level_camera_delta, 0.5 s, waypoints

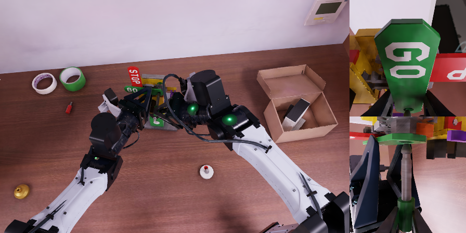R -56 631 347, -81 50 30, 51 86 -5, 13. L -89 634 408, 48 3 88, 4 -100 2, 28. Camera 919, -2 88 47, 100 2 0

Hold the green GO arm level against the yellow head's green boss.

R501499505500500500487 L500500500500500500472
